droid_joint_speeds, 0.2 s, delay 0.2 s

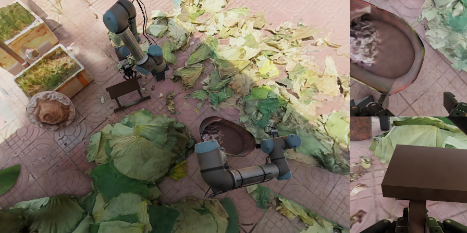R joints 29 -66 148 -123 -66 16, 263 -529 133, 2 80 -60, 100 1 5, 22. L joints -105 -109 124 -99 -85 -263, -343 482 394, 7 -11 -99, -92 37 -11, 87. Camera 295 418 1712, -14 -29 -95, -90 44 0

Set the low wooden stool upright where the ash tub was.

[0.01, 0.02, 0.00, -0.03, 0.01, 0.01, 1.00, 0.00, 0.00, 0.00, 0.00, 0.00, 0.00, 0.00]
